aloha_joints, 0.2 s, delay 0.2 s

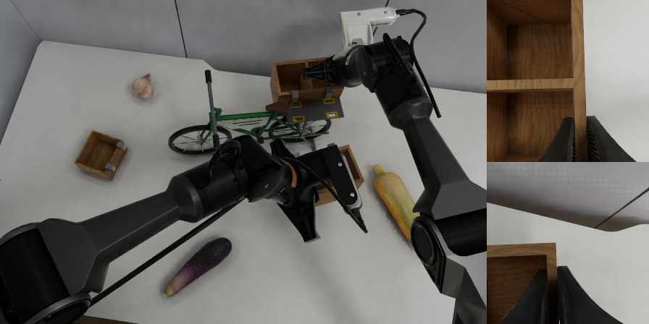R joints 20 131 -122 -5 53 8, 555 -114 164, 49 14 -86, 26 -97 -1, 5. L joints -48 110 -89 -10 47 23, 292 -76 182, 16 -43 -89, -92 -40 3, 6. Camera 76 7 865, 36 5 -93, 13 -99 0
[-0.843, 1.918, -1.550, -0.183, 0.825, 0.402, 0.06, 0.346, 2.290, -2.135, -0.086, 0.932, 0.133, 0.05]

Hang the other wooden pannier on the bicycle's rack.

[-0.767, 2.023, -1.723, -0.236, 0.941, 0.580, 0.00, 0.343, 2.291, -2.137, -0.085, 0.933, 0.131, 0.00]
